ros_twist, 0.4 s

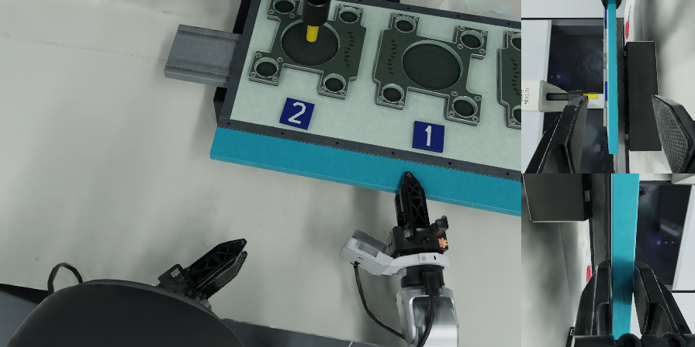R 336 -184 113, 97 23 -2, 2 0 100, 14. L 204 2 114, 79 -62 -1, -1 1 -100, 46. Camera 70 -55 682, 39 9 -92, 21 -98 0

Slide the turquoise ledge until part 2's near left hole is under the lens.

right_twist: {linear: {x: 0.052, y: -0.044, z: 0.000}, angular: {x: 0.00, y: 0.01, z: 0.00}}
right_gripper: {position: 0.000}
left_twist: {linear: {x: 0.000, y: 0.000, z: 0.002}, angular: {x: 0.00, y: -0.01, z: 0.00}}
left_gripper: {position: 0.046}
